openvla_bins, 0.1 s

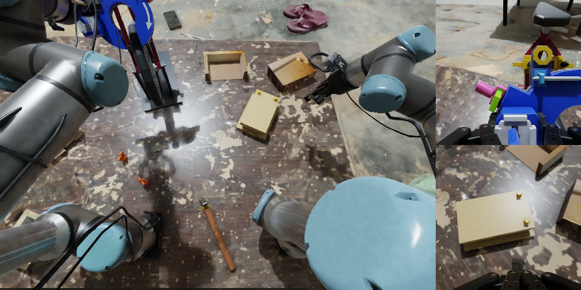R 342 -177 677, -29 14 95, 62 -73 30, 0. L -359 -354 488, -21 -44 87, 96 -27 9, 51. Camera 780, 2 -36 -93

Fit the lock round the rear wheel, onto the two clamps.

128 128 128 128 128 128 1 126 124 136 128 128 128 34
